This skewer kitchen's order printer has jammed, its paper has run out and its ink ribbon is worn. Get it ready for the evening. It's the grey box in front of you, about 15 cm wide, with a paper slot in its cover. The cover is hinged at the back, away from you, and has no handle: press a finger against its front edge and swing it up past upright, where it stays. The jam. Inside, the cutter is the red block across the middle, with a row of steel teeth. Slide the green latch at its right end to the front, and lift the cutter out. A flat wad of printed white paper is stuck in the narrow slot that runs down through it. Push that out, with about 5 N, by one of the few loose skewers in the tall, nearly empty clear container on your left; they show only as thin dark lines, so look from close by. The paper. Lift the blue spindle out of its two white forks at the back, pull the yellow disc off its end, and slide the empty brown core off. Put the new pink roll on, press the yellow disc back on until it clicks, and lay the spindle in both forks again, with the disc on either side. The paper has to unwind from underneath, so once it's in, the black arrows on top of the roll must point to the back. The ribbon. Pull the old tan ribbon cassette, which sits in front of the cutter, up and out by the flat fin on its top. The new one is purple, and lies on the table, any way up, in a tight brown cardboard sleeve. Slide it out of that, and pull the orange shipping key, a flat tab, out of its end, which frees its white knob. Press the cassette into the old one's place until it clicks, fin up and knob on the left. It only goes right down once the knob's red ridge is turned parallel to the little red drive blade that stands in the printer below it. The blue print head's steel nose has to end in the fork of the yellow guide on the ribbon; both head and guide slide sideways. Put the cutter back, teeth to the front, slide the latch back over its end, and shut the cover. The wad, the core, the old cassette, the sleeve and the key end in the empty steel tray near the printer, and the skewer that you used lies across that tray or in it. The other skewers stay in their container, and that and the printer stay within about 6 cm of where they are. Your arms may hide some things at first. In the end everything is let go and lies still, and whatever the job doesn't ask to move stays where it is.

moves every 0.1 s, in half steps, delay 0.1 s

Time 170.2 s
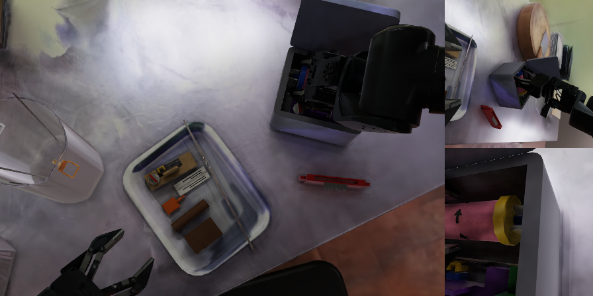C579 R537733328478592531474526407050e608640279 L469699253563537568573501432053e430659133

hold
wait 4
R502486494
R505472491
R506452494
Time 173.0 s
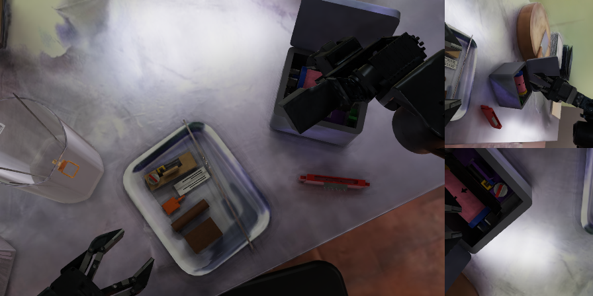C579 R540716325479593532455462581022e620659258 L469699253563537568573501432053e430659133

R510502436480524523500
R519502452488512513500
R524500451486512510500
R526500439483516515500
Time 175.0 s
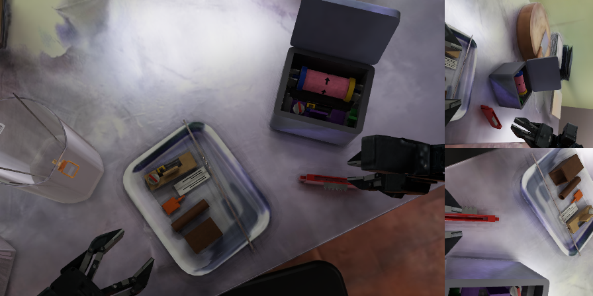C579 R555726283449586507510498599021e633664216 L469699253563537568573501432053e430659133

R504514495497502501500
R503510497497502501500
R503510497499504504500
R501510496e494508486
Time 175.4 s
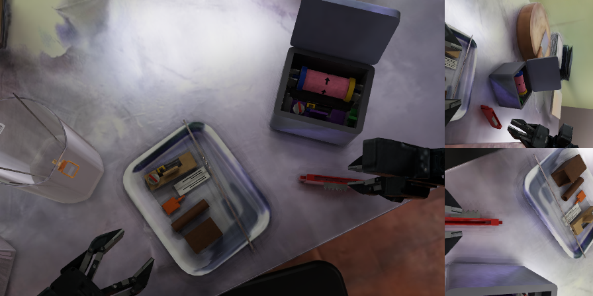C579 R555729282448585506511499599021e633664214 L469699253563537568573501432053e430659133

R503510497
R503508499
R502504501
hold
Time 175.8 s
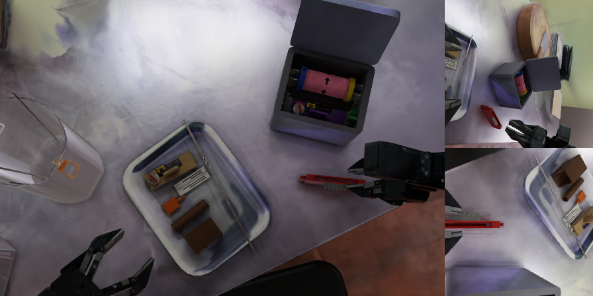C579 R556730281447585506512500599021e632665212 L469699253563537568573501432053e430659133

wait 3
R501514503
R503526505
R500530500
R499526502
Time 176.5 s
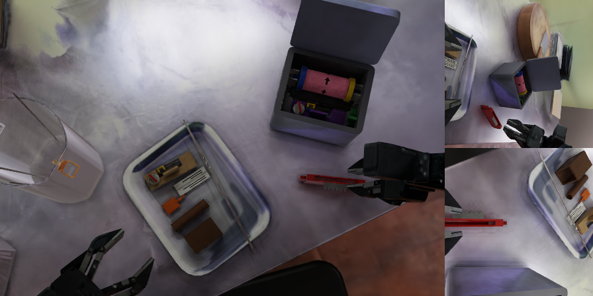C579 R556734281447585507513500599021e632666212 L469699253563537568573501432053e430659133

R497520501
R497516501
R497512501
R498512499
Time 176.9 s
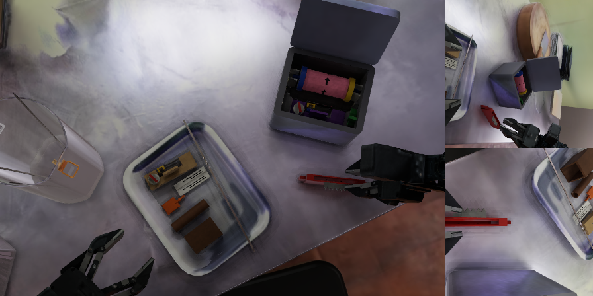C579 R556737282447585507513500599021e631667212 L469699253563537568573501432053e430659133

R498506499498500499500
R498506499
R497508501
R498512499
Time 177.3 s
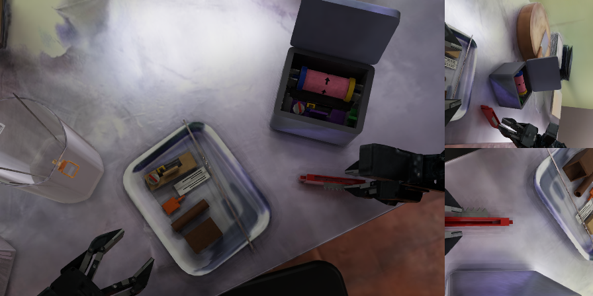C579 R556739282448585506513500599021e630667212 L469699253563537568573501432053e430659133

R497508501
R497504501499500502479
R497500501501500503479
R498500499500500500489
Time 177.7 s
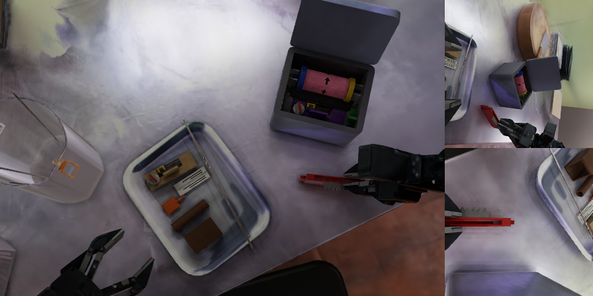C579 R556740282447585506513500599012e630668212 L469699253563537568573501432053e430659133

R501500498500500500489
R498500499500500500489
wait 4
R500470500
R500442500
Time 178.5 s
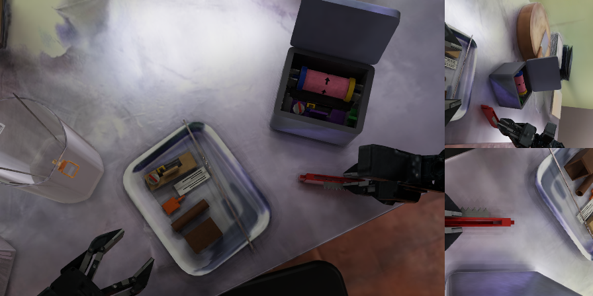C579 R556739282447585506513501599012e630667212 L469699253563537568573501432053e430659133

R500422506
R498418508501502503490
R494410519505504506490
R492406527505506506490
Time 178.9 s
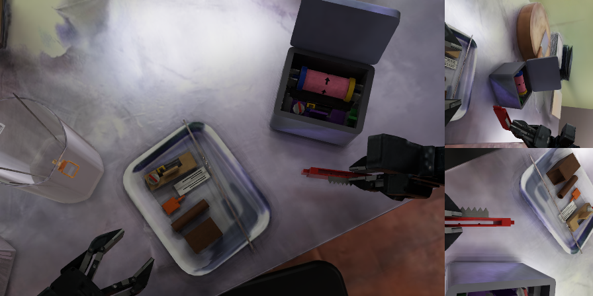C579 R555725283446584507514501599012e632665213 L469699253563537568573501432053e430659133

R489412547506508506490
R485416567508508509490
R487442575506508508490
R489464581506506506490
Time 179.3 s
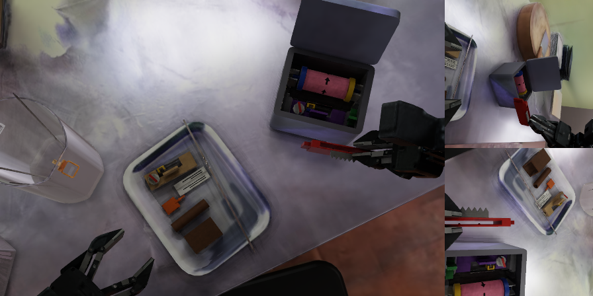C579 R553709291443582512520499598012e631666219 L469699253563537568573501432053e430659133

R492480571503506505490
R494488567501504504490
R493494561501504504490
R493494555501504504490
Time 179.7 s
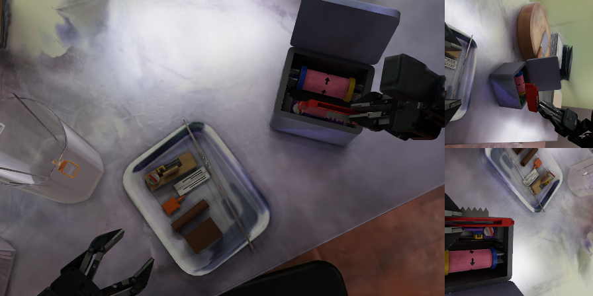C579 R552706305442580515524499597012e627669229 L469699253563537568573501432053e430659133

R493494542
R493496527
R493506515501500503490
R494514511
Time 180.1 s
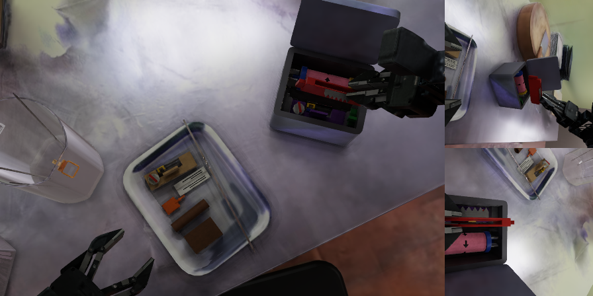C579 R551706313441579517525499597012e625669235 L469699253563537568573501432053e430659133

R496516507
R496514507
R496510507
R498508506
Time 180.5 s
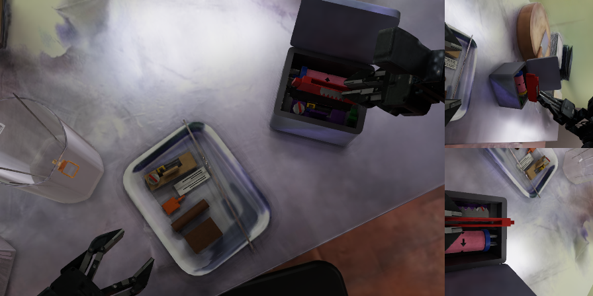C579 R551709314440578517526499597012e624670235 L469699253563537568573501432053e430659133

R498508506
R498508506
R498508506
R498504506
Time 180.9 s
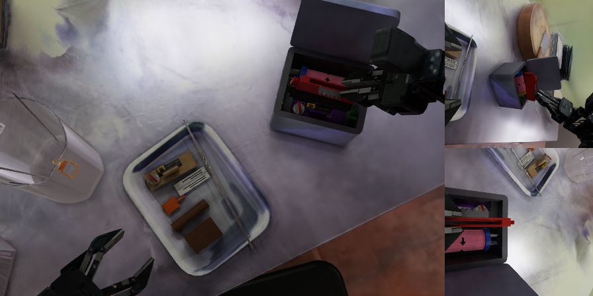C579 R550711315440578517526499597012e623671235 L469699253563537568573501432053e430659133

hold
hold
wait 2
R500506500
R498514499499502502490
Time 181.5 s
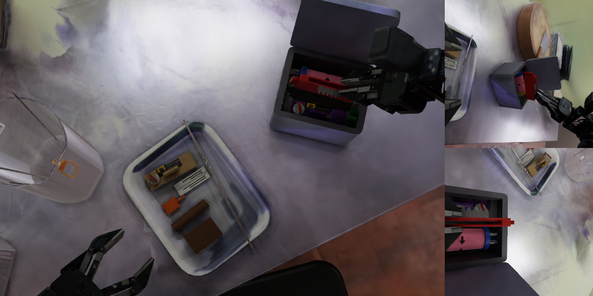C579 R550711316440578517525499597012e623671235 L469699253563537568573501432053e430659133

R498520499
R499520497
R501520498
R501522498496500499490
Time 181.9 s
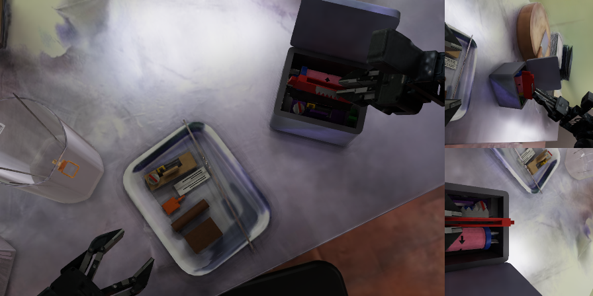C579 R550714316439578517526499596012e622672235 L469699253563537568573501432053e430659133

R501526496
R501522498
R501514498
R505512497
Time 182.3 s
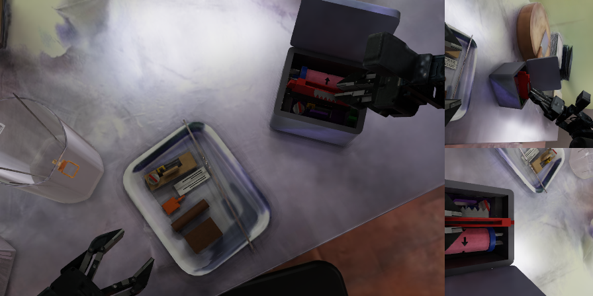C579 R550718316440578516526500596012e621673234 L469699253563537568573501432053e430659133

R505512497
R507512498
R504512499499500496490
R500512500498500493490
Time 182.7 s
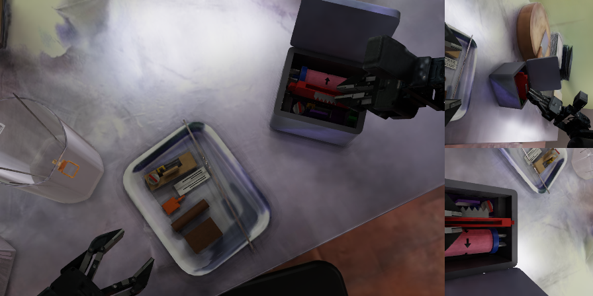C579 R550720315440578516526500597012e621673234 L469699253563537568573501432053e430659133

R497508501497500491490
R497506503499500491490
hold
hold
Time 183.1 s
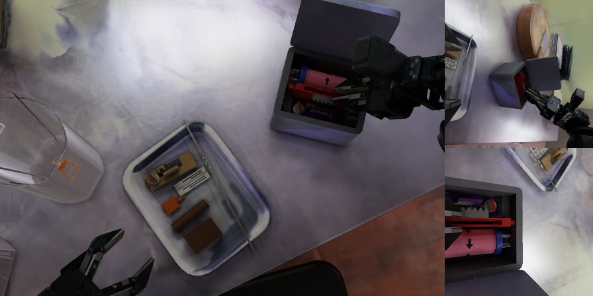C579 R550722315444582515526500597012e620673236 L469699253563537568573501432053e430659133

hold
hold
R500508500497500495490
R497514501499500491490
R495514503498500493490
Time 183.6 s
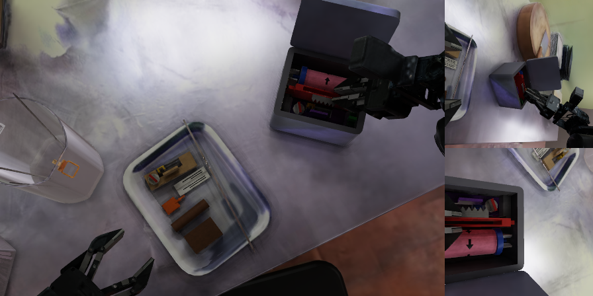C579 R550723316446583514526500596012e620673237 L469699253563537568573501432053e430659133

R497510501
R499508502
R499510502
R497512501501500498490
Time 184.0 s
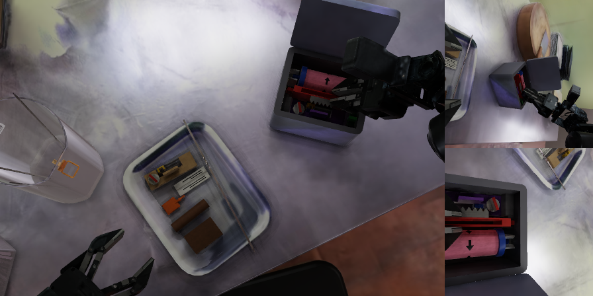C579 R549726316448585513526501597012e619673239 L469699253563537568573501432053e430659133

R499512502
R499510502
R499506502500500500514
R499504502
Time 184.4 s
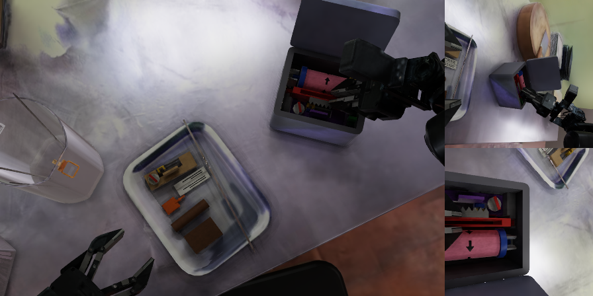C579 R549727316449585514526500597013e619673239 L469699253563537568573501432053e430659133

R500504500
R501502503502502501494
R503502505502502501493
R503502505500502500495
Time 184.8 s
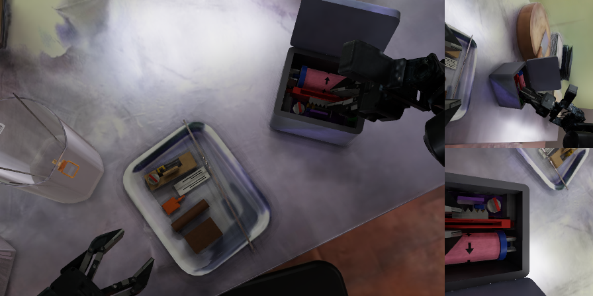C579 R549727316449585513526500597019e619673239 L469699253563537568573501432053e430659133

R502502501
hold
hold
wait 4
R501482498
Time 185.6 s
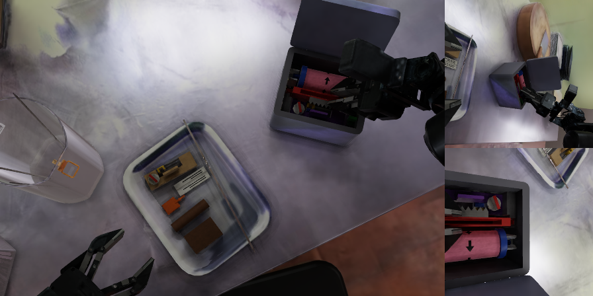C579 R549727316449585514526500596015e619673239 L469699253563537568573501432053e430659133

R503462499503500499500
R508462488504498501505
R517478474504498501505
R521494460
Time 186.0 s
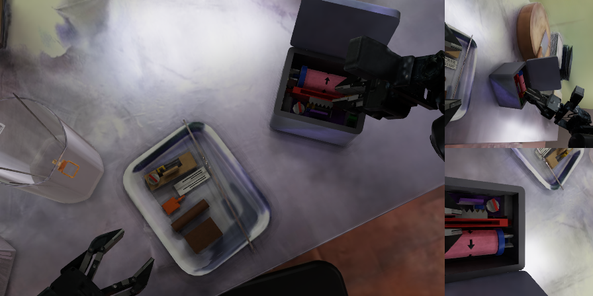C579 R551722314449585515527499596019e621672237 L469699253563537568573501432053e430659133

R520496456
R513510473
R504524489
R501518503
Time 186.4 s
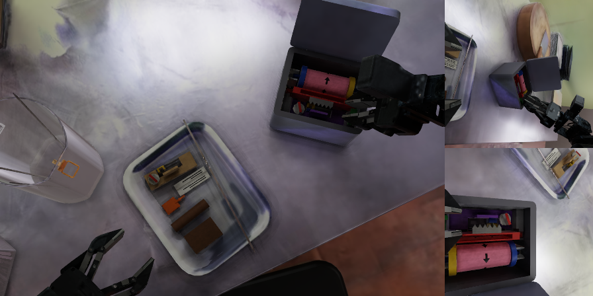C579 R554723309449585515527498596020e624671232 L469699253563537568573501432053e430659133

R501508511
R502500520
R504498520
R502498513
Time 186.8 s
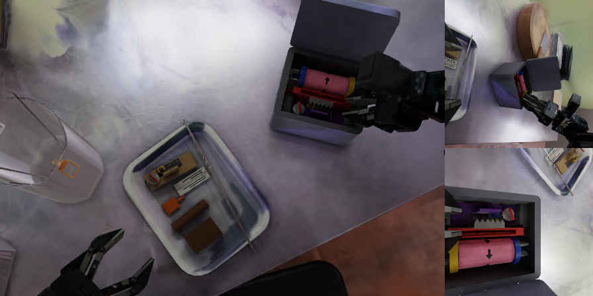C579 R555725311449585515526499596020e624671233 L469699253563537568573501432053e430659133

R500498506
R501496504
R500484500500500500523
R499470496500500500523
